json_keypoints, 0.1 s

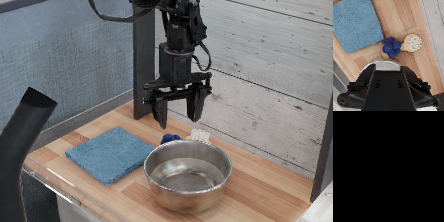R 340 56 93, -3 -3 -100, 92 -40 -2, 44. Camera -89 -308 431, 64 58 -51, 67 -74 0
{"arm": {"points": [343.7, 59.1, 212.8, 310.3, 68.7, 93.6, 368.8, 43.4, 92.2]}}

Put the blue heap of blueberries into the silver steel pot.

{"arm": {"points": [361.9, 77.2, 208.4, 324.1, 93.2, 89.4, 385.3, 48.2, 88.2]}}
